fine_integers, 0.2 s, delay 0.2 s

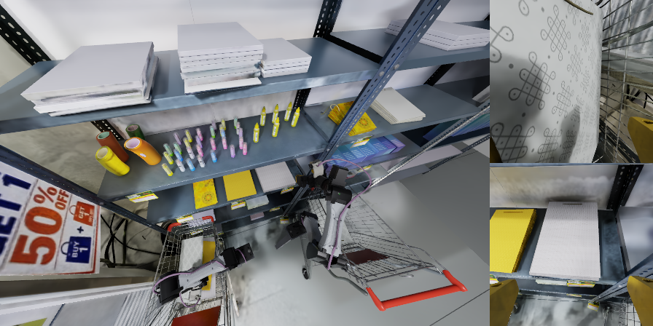R 193 -268 307, 84 1 -54, 0 -100 -2, 94. L 7 516 -234, 11 43 -90, 22 87 44, 94. Camera -81 194 970, 56 -22 -80, -37 -93 0
19269,-26821,30676,-27459,113,-14943,9440,747,51647,-23416,3770,29788,6934,9440

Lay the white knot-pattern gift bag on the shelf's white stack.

19270,-26819,30680,-27457,111,-14945,9440,8141,53385,-18752,3657,29751,7220,9022
